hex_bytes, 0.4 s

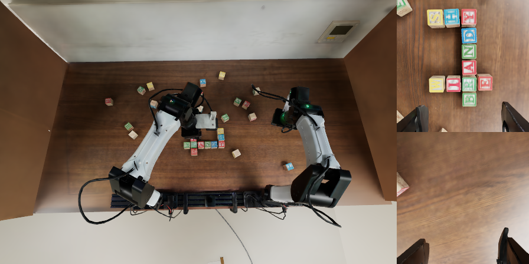R 367 803 299, 7 97 23, 96 -1 -29, 55. L -3 722 232, 32 95 0, 5 -1 -100, 55. Camera 933, 0 95 30, 100 0 0

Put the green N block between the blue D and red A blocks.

80080080080080080071A80980280A7EB7F8805714
